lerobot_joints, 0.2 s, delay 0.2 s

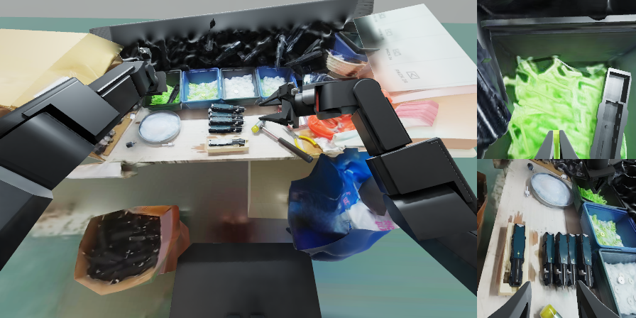R joints -34 21 24 -82 -4 69 9, 585 -43 156, 22 87 -43, 90 -2 43, 36. L joints 56 -25 -55 41 60 16 -43, 787 322 61, 57 6 -82, 11 -99 0, 4. Torso joints 117. Base. Camera 219 24 528, 50 0 -87, 0 -100 0
{"right_j1.pos": -34.2, "right_j2.pos": 20.9, "right_j3.pos": 23.6, "right_j4.pos": -82.1, "right_j5.pos": -3.8, "right_j6.pos": 68.7, "right_j7.pos": 8.9, "right_grip.pos": 36, "left_j1.pos": 55.7, "left_j2.pos": -24.6, "left_j3.pos": -55.3, "left_j4.pos": 40.6, "left_j5.pos": 59.6, "left_j6.pos": 15.8, "left_j7.pos": -42.6, "left_grip.pos": 4, "t1.pos": 116.5, "forward.pos": 0.0, "left.pos": 0.0, "turn_left.pos": 0.0}

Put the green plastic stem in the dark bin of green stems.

{"right_j1.pos": -34.2, "right_j2.pos": 20.9, "right_j3.pos": 23.6, "right_j4.pos": -82.1, "right_j5.pos": -3.8, "right_j6.pos": 68.7, "right_j7.pos": 8.9, "right_grip.pos": 36, "left_j1.pos": 55.3, "left_j2.pos": -24.2, "left_j3.pos": -54.0, "left_j4.pos": 40.2, "left_j5.pos": 58.8, "left_j6.pos": 15.6, "left_j7.pos": -42.6, "left_grip.pos": 0, "t1.pos": 116.5, "forward.pos": 0.0, "left.pos": 0.0, "turn_left.pos": 0.0}
